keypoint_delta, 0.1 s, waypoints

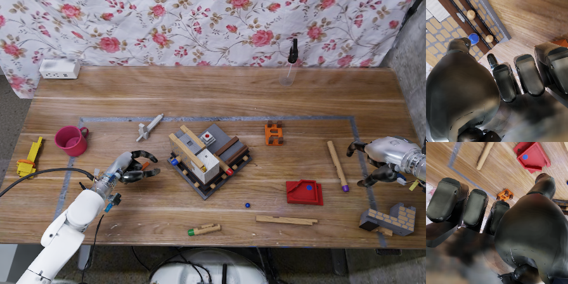R 378 771 350, -26 97 -2, 9 0 -100, 70, tips -6 -132 242, -7 -217 242, 9 -150 145, 31 -152 139, 49 -153 126. L -182 940 438, 90 42 14, -33 42 84, 36, tips -34 149 227, -34 197 225, -17 159 128, 3 163 122, 21 171 111. Camera 1041, 0 87 49, 100 0 0

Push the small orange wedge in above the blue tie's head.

R500500500500499505501500496t500499500i500501500m500500500 L494496496490513499489526518t502505498i502494498
